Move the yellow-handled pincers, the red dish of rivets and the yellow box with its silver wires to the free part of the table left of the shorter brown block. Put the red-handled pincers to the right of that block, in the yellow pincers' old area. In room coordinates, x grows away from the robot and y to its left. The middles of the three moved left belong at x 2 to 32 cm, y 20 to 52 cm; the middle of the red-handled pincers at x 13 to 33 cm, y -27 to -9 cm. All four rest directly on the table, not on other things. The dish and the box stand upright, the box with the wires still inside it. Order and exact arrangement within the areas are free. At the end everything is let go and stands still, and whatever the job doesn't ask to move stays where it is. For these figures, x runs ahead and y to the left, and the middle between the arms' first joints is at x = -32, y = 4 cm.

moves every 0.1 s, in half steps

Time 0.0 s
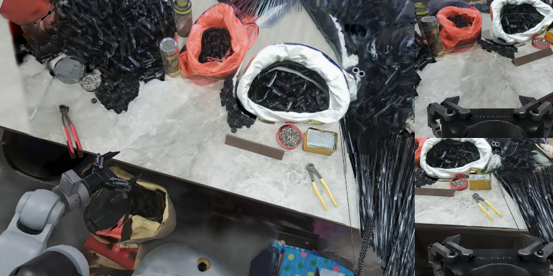C569 R593739247516557580598500480102e521699120 L446739323556558559573499432102e375690193

R506510519498494501471
R512518540496488500471
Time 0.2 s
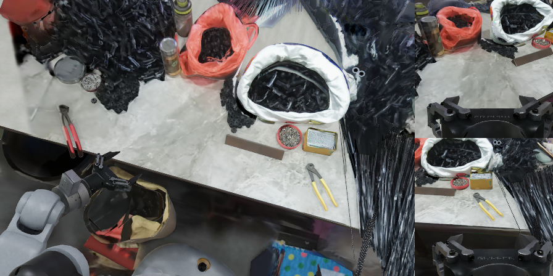C569 R594741249514558580598500482087e526700121 L446739323556558559573499432102e375690193

R520530570495478498479
R523538588493472499495e672522530
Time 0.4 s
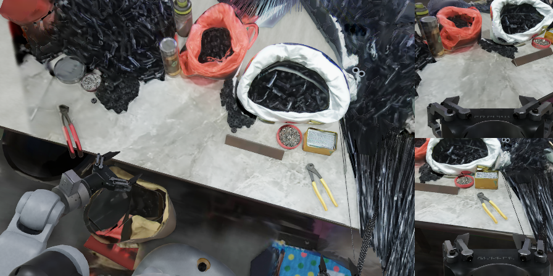C569 R596744257508560580600499491074e539704123 L446739323556558559573499432102e375690193

R530544600491468499500e694510549
R532550601488466498500
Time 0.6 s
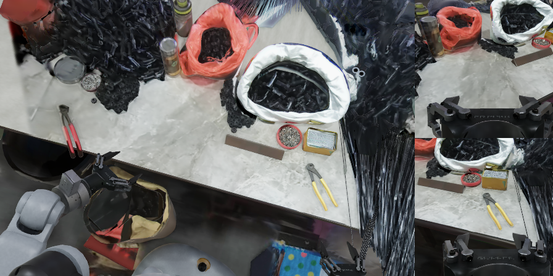C569 R597747265501562579600499500074e554704127 L446739323556558559573499432102e375690193

R535550602488466498500
R536548604490468497500
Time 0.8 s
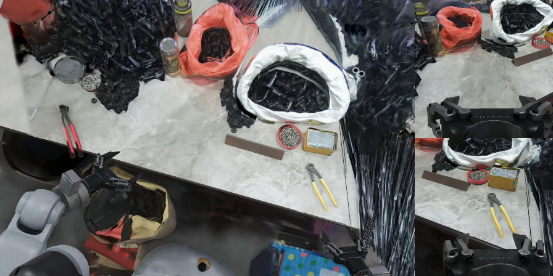C569 R601753278489565575599499515074e575705139 L446739323556558559573499432102e375690193

R537546597490470497500e634480608
R536544589490472497500e611482610
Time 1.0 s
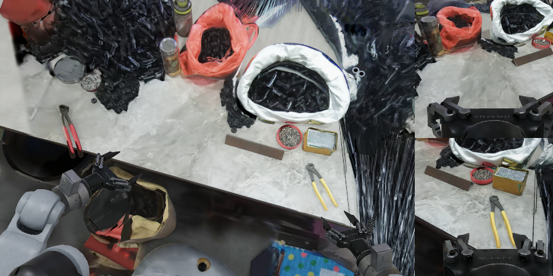C569 R603758288481567571597499526074e587704149 L446739323556558559573499432102e375690193

R533536571493478499500
R526528559496484500500
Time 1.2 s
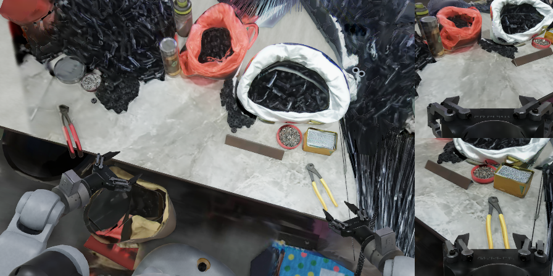C569 R606761294476569568594499533074e594704159 L446739323556558559573499432102e375690193

R519522546496488500500
R513516538496490500500
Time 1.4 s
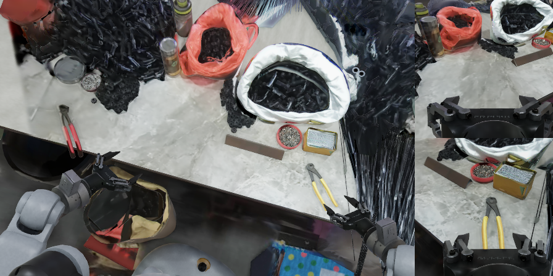C569 R607763299473570566593500537074e596704165 L446739323556558559573499432102e375690193

R508506520
R504500509
